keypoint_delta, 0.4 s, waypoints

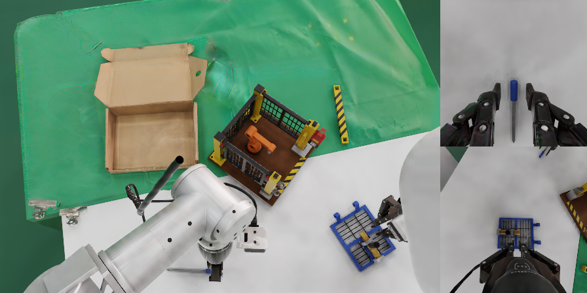R 396 943 115, -15 99 -8, -49 0 87, 14. L -7 948 22, 2 97 -25, -4 -25 -97, 33. Camera 988, 0 94 33, 100 0 0

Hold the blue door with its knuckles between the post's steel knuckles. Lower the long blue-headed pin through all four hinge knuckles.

R496526497499500503503501495 L500522493499499496500501505
